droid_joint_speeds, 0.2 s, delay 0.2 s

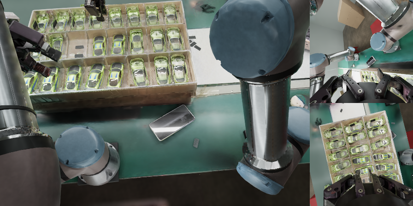R joints 131 -63 63 -89 -90 -34, 432 241 278, 0 0 -100, -97 25 0, 31. L joints 110 -118 110 -44 -129 51, 143 320 378, -23 -75 -62, 18 59 -79, 87. Camera -196 112 788, 47 -3 -88, -9 -100 -1

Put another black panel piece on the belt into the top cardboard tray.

[-0.17, -0.17, 0.05, 0.11, 0.02, 0.02, 0.65, 0.00, 0.00, 0.00, 0.00, 0.00, 0.00, 0.01]
